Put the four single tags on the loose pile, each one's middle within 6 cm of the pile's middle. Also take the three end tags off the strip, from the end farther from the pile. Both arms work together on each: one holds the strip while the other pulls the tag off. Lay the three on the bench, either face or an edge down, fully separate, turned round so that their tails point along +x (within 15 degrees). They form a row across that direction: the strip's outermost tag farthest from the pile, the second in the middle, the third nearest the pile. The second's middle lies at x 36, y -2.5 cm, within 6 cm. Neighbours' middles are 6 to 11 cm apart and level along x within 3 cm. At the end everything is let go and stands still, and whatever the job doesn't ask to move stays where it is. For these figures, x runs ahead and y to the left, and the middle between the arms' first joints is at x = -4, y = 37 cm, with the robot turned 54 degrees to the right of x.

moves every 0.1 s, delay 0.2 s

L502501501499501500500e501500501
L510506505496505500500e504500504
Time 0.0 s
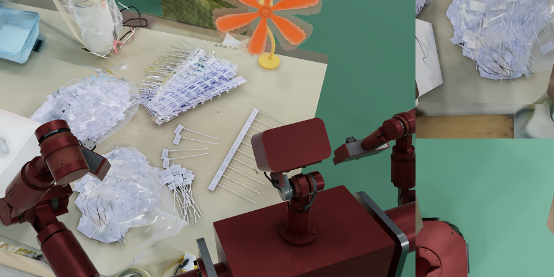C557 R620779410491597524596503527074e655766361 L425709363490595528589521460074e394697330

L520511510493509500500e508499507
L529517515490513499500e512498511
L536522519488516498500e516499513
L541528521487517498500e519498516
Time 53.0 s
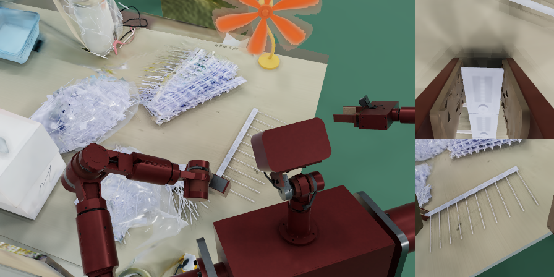C557 R602730423422550539560539570074e716683355 L505790388513596525411501546019e436683353

R484504557517490481500e470503552
R478501563517491481500e463507555
R473499567517492482500e456511555
R469498568515494483500e449515554
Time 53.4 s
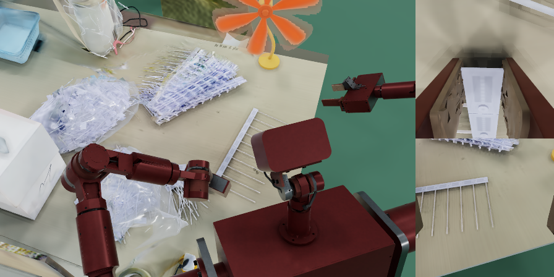C557 R597732445431560542555505584074e705684374 L505790388513596525411501546019e436683353

R465499566512497484500e442520550
R462503560509500486500e436524545
R462510552505502488500e432527537
R464519541499503489500e429530529
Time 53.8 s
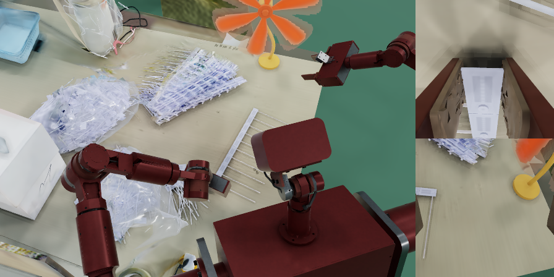C557 R584731474444566551547474584074e683690396 L505790388513596525411501546019e436683353

R466531527494505490500e428531521
R467543512490505491500e430531512
R470552497486504492500e433530505
R472558481482504492500e437527499
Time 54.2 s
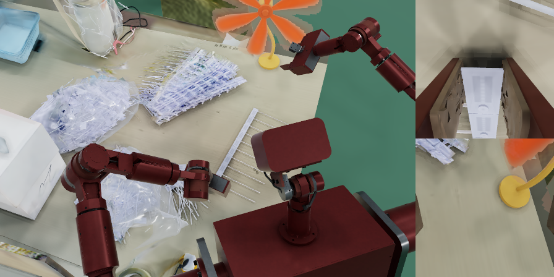C557 R571741490459575552547469583074e654702407 L505790388513596525411501546019e436683353

R474560469480503492500e442524494
R475557460481501493500e449521491
R478551456482500494500e459517489
R483541459484499495500e467512490
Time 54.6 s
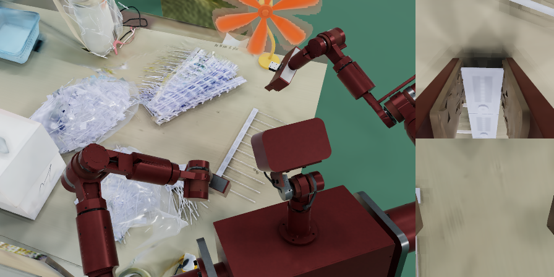C557 R560765482471590532548485586074e629713407 L505790388513596525411501546019e436683353

R487529467488499496500e476509492
R493517479493499498500e486506495
R497506491e496503498
R500502499
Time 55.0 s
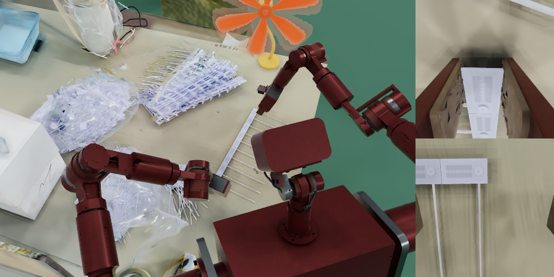C557 R554780467478597513547499588074e616717404 L505790388513596525411501546019e436683353

hold
hold
hold
hold
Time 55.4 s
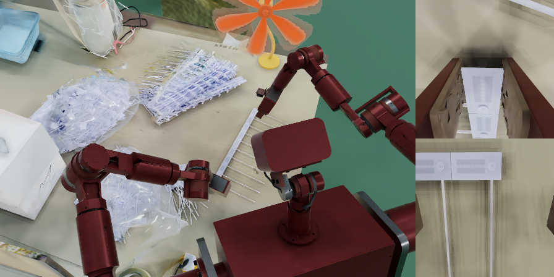C557 R553781466478597511547500588074e615718403 L505790388513596525411501546019e436683353

R500505502500501500460
R500511504500501500460
R500512504500500500466
R500512502500500500478
R499513501500500500492
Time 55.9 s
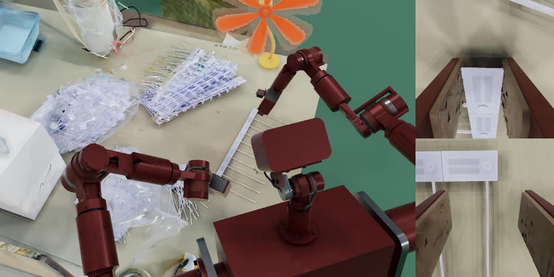C557 R554784467478597511547500588031e614718403 L505790388513596525411501546019e436683353

R499511500
R500508499
R500507500
R500504500500500500483
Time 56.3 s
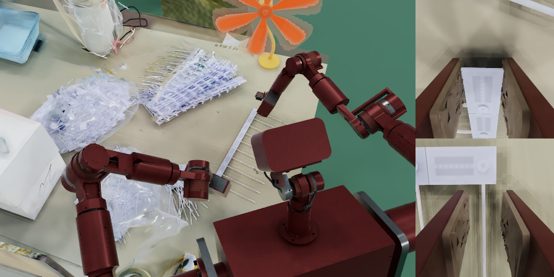C557 R553788468478597512547500588017e613718402 L505790388513596525411501546019e436683353

R500501500500500500483
hold
hold
hold
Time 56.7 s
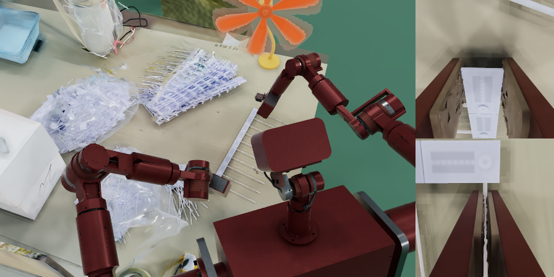C557 R553790468478597512547500588001e613719402 L505790388513596525411501546019e436683353

R501500499500502500500
R501500499500503500500
R502500499500505500500
R502500499500506500500
R503500499500507500500
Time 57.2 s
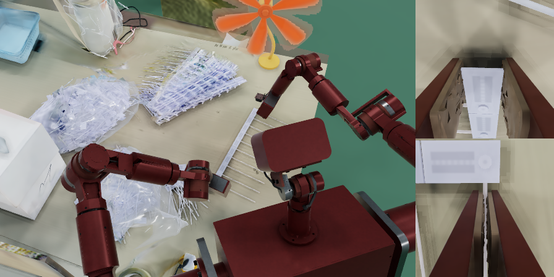C557 R554790467478597512549500587001e613720402 L505790388513596525411501546019e436683353

R503500498500507500500
R503500498500507500500
R503500498500508500500
R503500501500505500500
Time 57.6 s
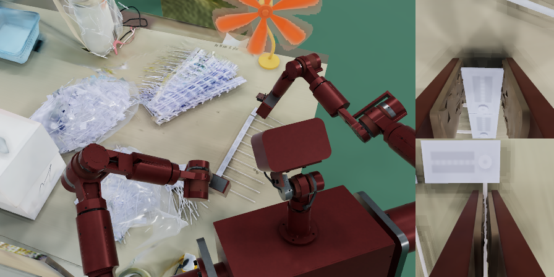C557 R555790467480597514557500582001e615722402 L505790388513596525411501546019e436683353

R503500504
R504499507
R505498509
R504492508
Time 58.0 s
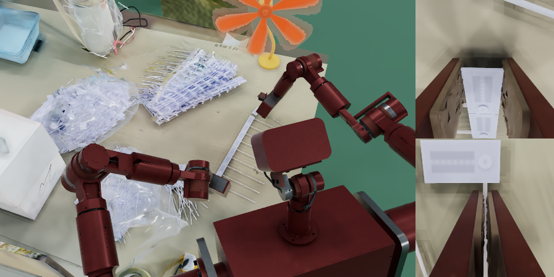C557 R556790468480597515562500579001e616722402 L505790388513596524411500546019e436683353

R503487506
R498479502
R494474498
R487472493500506502500
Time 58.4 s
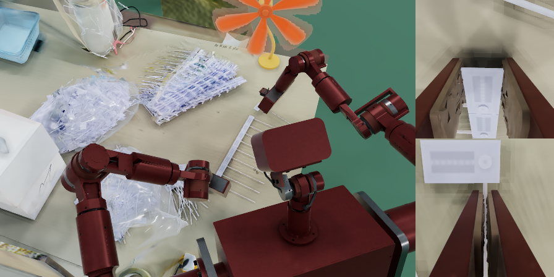C557 R557787471480597515562500579001e615719403 L505790388513596524411500546019e436683353

R482471488500512505500
R489483492500507503500
R498497497
hold
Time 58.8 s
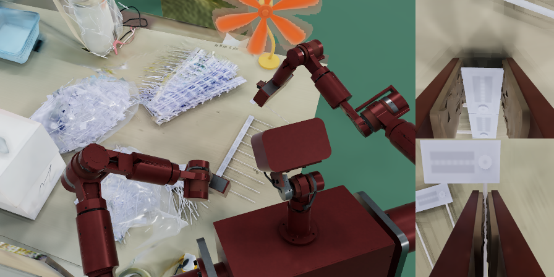C557 R552775468478596517569503573001e615717403 L505790388513596524411500546019e436683353

hold
hold
R496500497499508503508
R492500495497516506500
R491501494497517507500
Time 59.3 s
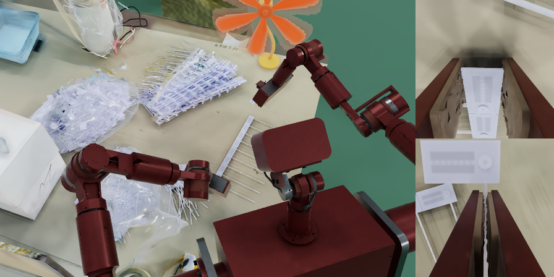C557 R551774467478596517571504570001e615718403 L505790388513596524411500546019e436683353

R490500493497516507500
R490501493496516507500
R491501494496517508500
R491501494495517508500
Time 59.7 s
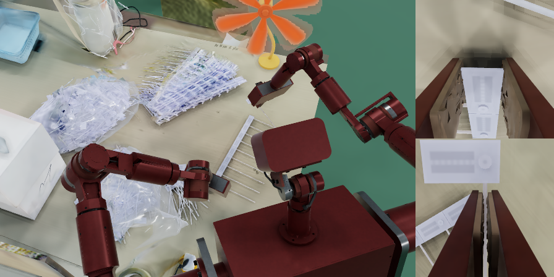C557 R547774465472594519585515550001e616723401 L505790388513596524411500546019e436683353

R491501493495516507500
R490500494495516507500
R490500494495515508500
R490500493494515508500
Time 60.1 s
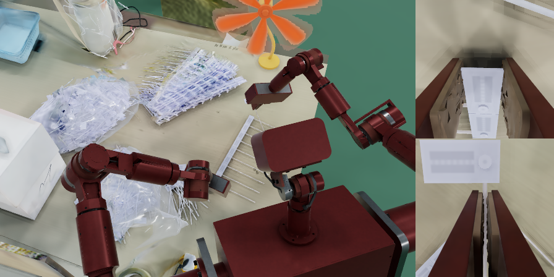C557 R544774463467592520593528525001e616728399 L505790388513596524411500546019e436683353

R491501493493516508500
R491501494493516508500
R491501494493515508500
R490500493493515508500
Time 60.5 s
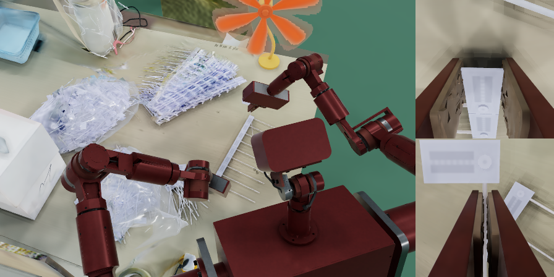C557 R540774460461590520591540499001e615732396 L505790388513596524411500546019e436683353

R490500493492515508500
R490501494492514508500
R491501494491514508500
R491501493491514508500
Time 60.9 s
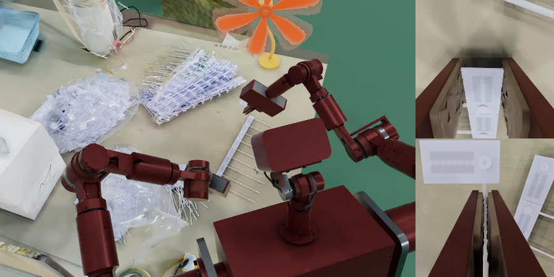C557 R535774458454587519583549474001e613737393 L505790388513596524411500546019e436683353

R491500493491514508500
R490501493490514508500
R490501494489514508500
R491501494489514507500
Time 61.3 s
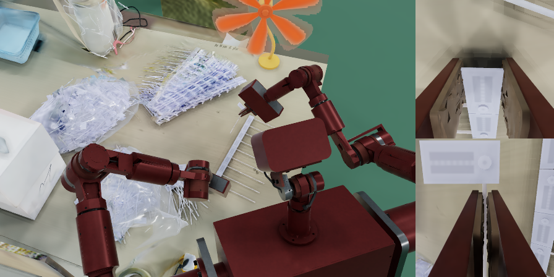C557 R532774455448584518568553450001e610740390 L505790388513596524411500546019e436683353

R491500494489513507500
R490500493489513507500
R490501493488513507500
R491502493488513505500
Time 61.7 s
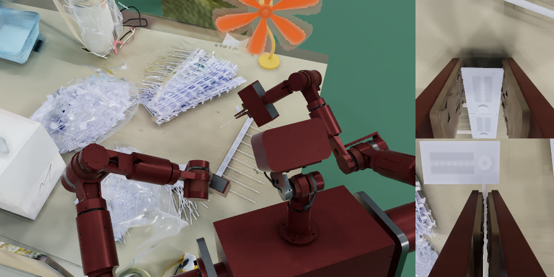C557 R528775453443580516550550429001e607743386 L505790388513596524411500546019e436683353

R491502494487513504500
R490501494487513503500
R491501493487513502500
R491502493487513502500
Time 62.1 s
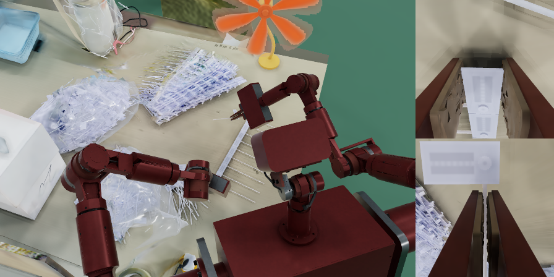C557 R524775450439578513530538413001e603743384 L505790388513596524411500546019e436683353

R490502494487513502500
R490503494486513501500
R491503493486513501500e495494502
R491503493487513500500e497495502
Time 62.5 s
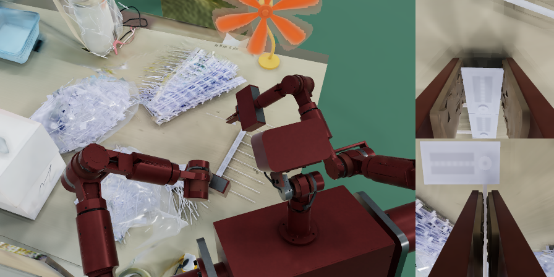C557 R520776447439579509511519402001e598742382 L505790388513596524411500546019e436683353

R491504494488513500500
R490504494487513500500
R491505494487513500500
R491504494487513500500
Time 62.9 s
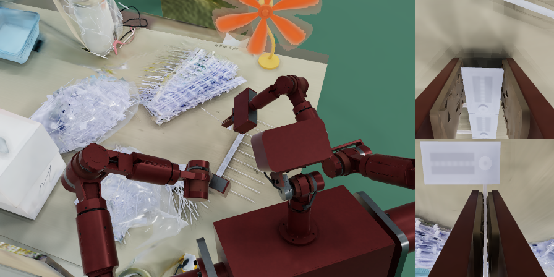C557 R516778445440580505491499400001e595739382 L505790388513596524411500546019e436683353

R490505494487513499500e498494503
R491507497493507500500e502495505
R493509502
R494509502
